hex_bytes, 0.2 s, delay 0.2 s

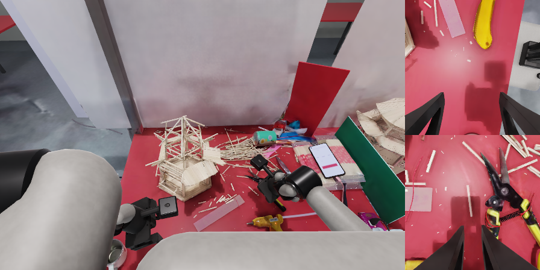R 218 648 360, -17 91 38, 81 -9 58, 18. L -118 566 194, 41 90 11, 22 2 -98, 57. Base. Camera 720, 0 72 70, 100 0 0

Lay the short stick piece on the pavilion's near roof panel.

8D77488877899928FBCCA76584D76381182A73B5C08018007FC
